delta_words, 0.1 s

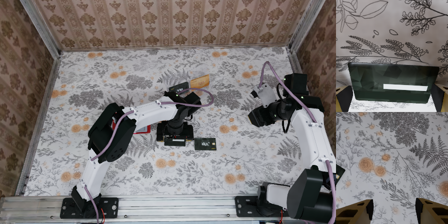R 295 792 448, -26 87 42, 87 2 50, 45. L -4 930 418, -2 100 -4, 100 2 1, 85. Camera 947, -3 86 50, 100 3 0

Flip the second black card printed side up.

R right 0 tipaway 0 open 1 L right 7 up 1 away 6 tipaway 2 tipright 1 close 1
